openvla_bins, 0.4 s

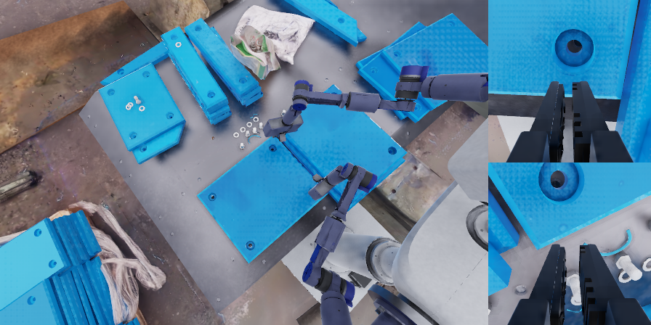R 143 -127 1132, -19 27 94, -94 21 -25, 7. L 327 117 1065, -3 32 95, 77 -60 23, 4. Camera 1196, -1 -24 -97

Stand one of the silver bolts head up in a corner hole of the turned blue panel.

137 100 135 98 138 238 48 128 128 128 128 128 128 15
